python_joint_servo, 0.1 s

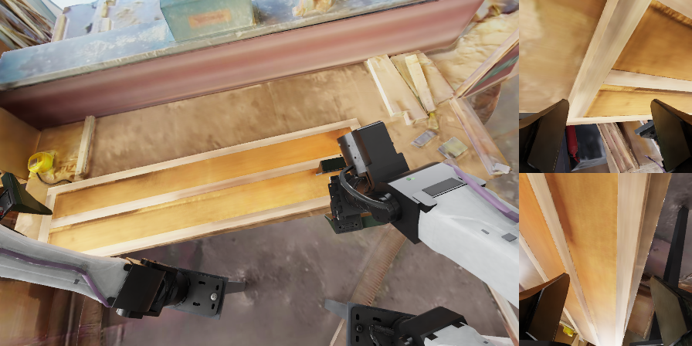R joints 31 76 41 -33 5 100, 241 -63 63, 37 12 -92, -87 -31 -39, 87. L joints 82 133 114 -81 14 35, 71 601 57, 20 -21 -96, 72 -63 29, 87. Camera 49 4 560, 40 16 -90, 18 -98 -9
right.servo_j([0.536, 1.334, 0.723, -0.571, 0.086, 1.752])
right.gripper.move(0.087)
left.servo_j([1.435, 2.324, 1.985, -1.421, 0.237, 0.607])
left.gripper.move(0.087)

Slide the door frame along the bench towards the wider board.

left.servo_j([1.441, 2.367, 2.031, -1.438, 0.262, 0.640])
